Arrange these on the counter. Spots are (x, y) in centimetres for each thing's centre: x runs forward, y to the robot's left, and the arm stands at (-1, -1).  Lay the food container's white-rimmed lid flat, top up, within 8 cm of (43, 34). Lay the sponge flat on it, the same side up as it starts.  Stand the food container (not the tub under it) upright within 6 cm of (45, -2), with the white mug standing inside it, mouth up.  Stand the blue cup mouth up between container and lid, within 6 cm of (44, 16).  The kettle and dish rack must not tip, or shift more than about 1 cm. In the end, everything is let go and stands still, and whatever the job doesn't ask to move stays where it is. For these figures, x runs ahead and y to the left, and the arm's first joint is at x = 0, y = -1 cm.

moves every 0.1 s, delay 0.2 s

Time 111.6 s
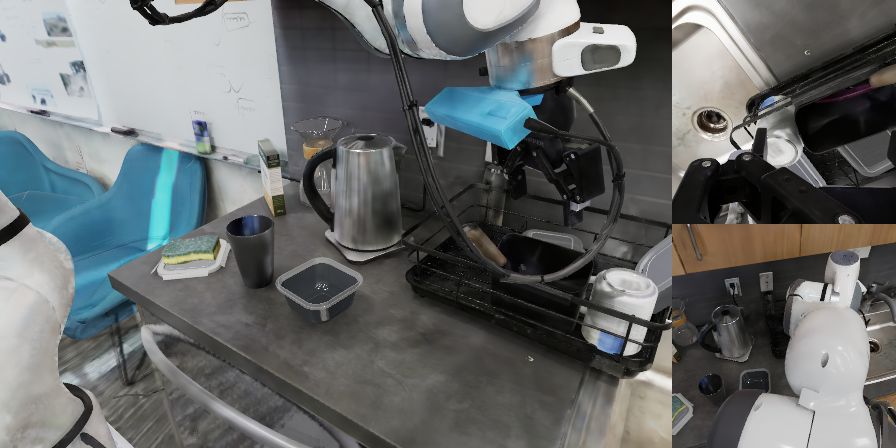C527 R560569376524597505469503595088e435481329

R554512504501513497500
R548516507501510498500
R542517510500507499500
R537517510500506499500
R534516510500505500500
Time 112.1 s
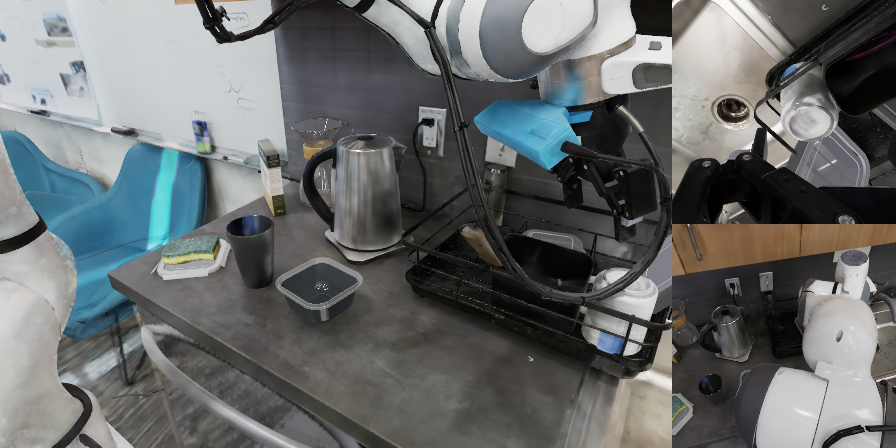C527 R575572374529596504484500599088e446484332

R531515510499505500500
R529513509499504500500
R527511509499504499500
R525511509499504499500
R524511508499503499500
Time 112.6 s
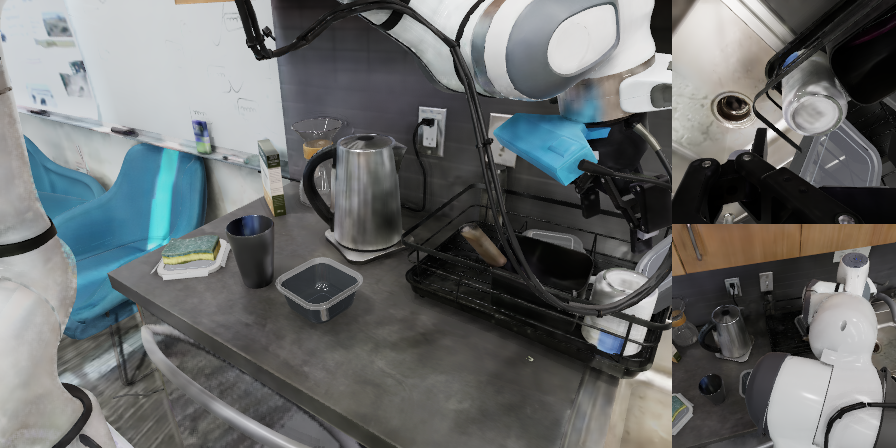C527 R581577375529595504487500599088e452486334

R524511509499503499500
R522509508499503500500
R520508508499503500500
R518506508
R517506508
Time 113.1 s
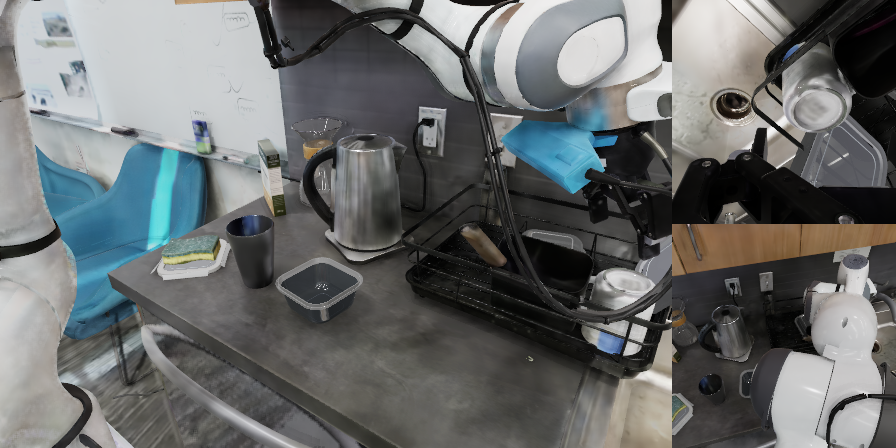C527 R584579375530595504489499599088e454487334

R516505508
R515505507
R514505508
R511503507
R507499506
